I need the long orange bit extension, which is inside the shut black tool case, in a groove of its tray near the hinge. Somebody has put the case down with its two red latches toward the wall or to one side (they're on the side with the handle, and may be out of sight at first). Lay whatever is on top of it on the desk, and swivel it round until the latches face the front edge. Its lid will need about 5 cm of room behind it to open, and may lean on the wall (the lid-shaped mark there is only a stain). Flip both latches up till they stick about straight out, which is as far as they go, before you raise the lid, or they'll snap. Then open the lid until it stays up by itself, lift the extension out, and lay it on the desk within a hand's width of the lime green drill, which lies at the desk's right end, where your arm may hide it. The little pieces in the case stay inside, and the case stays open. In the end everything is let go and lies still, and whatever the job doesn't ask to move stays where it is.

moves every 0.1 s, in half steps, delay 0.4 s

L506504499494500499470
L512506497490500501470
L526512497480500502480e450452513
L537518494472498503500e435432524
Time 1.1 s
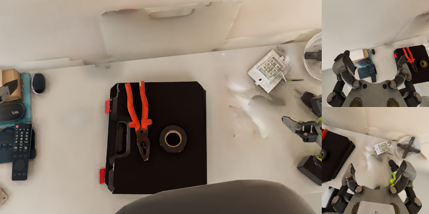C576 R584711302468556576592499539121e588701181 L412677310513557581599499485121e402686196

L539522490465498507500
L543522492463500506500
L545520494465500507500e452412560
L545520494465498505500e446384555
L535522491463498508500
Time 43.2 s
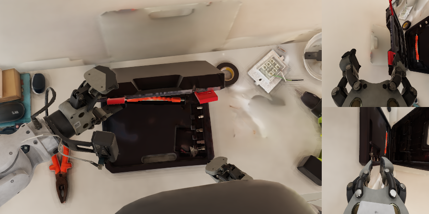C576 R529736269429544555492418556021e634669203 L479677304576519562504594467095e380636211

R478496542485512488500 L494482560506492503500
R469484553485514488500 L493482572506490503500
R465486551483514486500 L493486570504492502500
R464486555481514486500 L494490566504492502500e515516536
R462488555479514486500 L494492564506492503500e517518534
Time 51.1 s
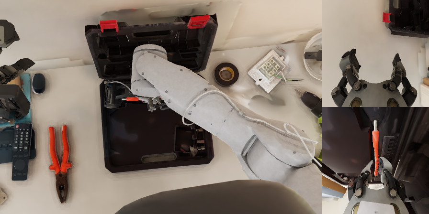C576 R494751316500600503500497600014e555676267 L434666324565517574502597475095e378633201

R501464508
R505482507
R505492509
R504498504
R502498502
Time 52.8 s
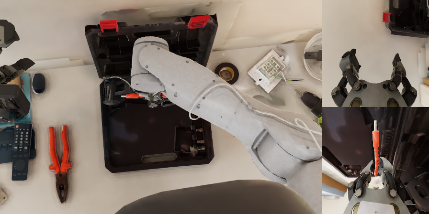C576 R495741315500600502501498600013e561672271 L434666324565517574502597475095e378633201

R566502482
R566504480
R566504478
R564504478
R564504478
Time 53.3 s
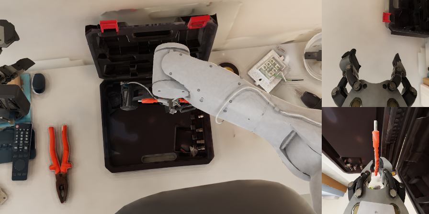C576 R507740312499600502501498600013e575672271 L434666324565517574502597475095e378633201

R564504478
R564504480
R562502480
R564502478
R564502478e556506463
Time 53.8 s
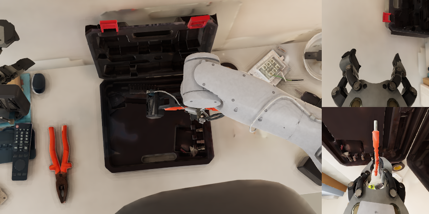C576 R522741307500600503500497600013e591672268 L434666324565517574502597475095e378633201

R564502480e554506461
R562504480
R562502480
R564502480
R564502480
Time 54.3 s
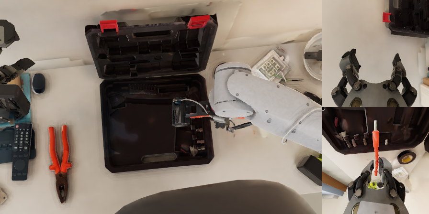C576 R538741301500600502500498600013e605672261 L434666324565517574502597475095e378633201

R566502480
R566502480
R566502480
R564500480e541486452
R564500480e539484450
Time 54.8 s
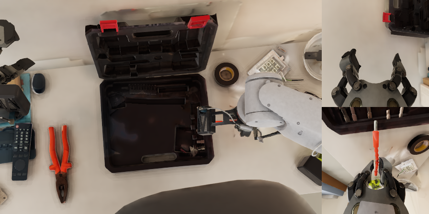C576 R553741296500600502501498600013e618669252 L434666324565517574502597475095e378633201

R564502478
R566502478
R566502480
R566502478
R556518481
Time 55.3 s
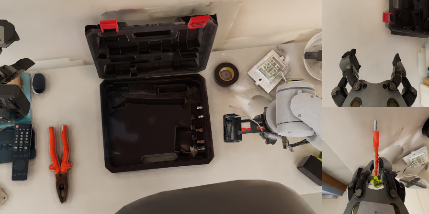C576 R568741291499600502500498600013e628664242 L434666324565517574502597475095e378633201

R548532485
R529544489
R519544492
R507540495e495524493
R502532496e495524493
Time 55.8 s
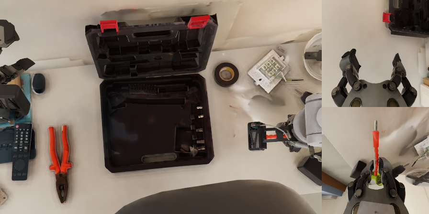C576 R582743287499600503500497600013e635657233 L434666324565517574502597475095e378633201

R498528496
R498522496
R498518498
R500516498
R500516500
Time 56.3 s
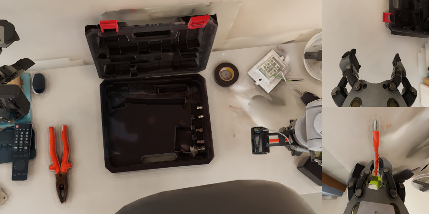C576 R586752286500600503501497600013e635659231 L434666324565517574502597475095e378633201

R500514500
R500512498
R500512498
R500508498500502500517
R498504500500502500517
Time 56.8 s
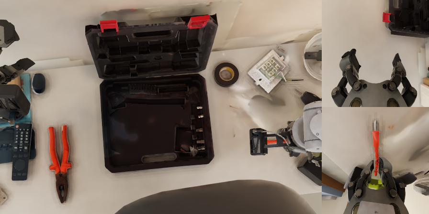C576 R586756286500600502501498600013e634661231 L434666324565517574502597475095e378633201

R498502500500500500514
hold
hold
hold
R500484498
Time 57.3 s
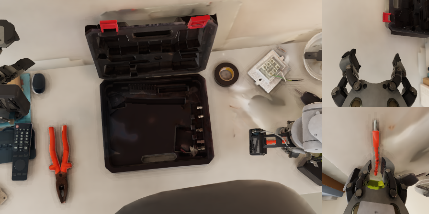C576 R586757286500600503501497600028e634662231 L434666324565517574502597475095e378633201

R500466498
R502432502
R501408506
R503398508502500500540
R503396508504500500540
R503420508504498498527
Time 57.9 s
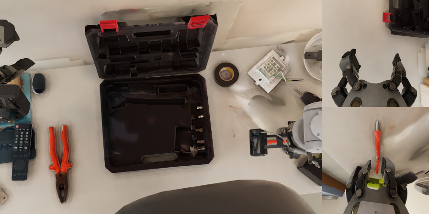C576 R585753285500600502502498600029e635660231 L434666324565517574502597475095e378633201

R503442506502498498508e505488490
R502472502
R500490502
hold
hold
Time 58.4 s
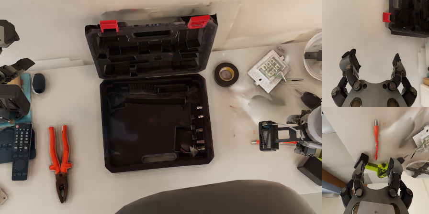C576 R586731286500600502501498600068e638651229 L434666324565517574502597475095e378633201

hold
hold
hold
hold
hold
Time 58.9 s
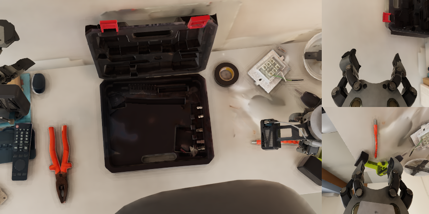C576 R586729286500600502502498600069e638651228 L434666324565517574502597475095e378633201

hold
hold
hold
hold
hold
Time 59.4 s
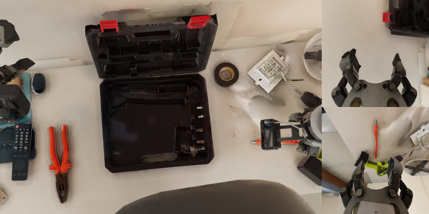C576 R586729286500600502501498600069e638651228 L434666324565517574502597475095e378633201

hold
hold
hold
hold
hold
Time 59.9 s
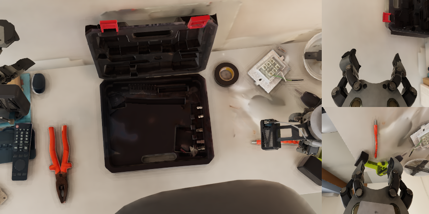C576 R586729286500600502501498600069e638651228 L434666324565517574502597475095e378633201

done
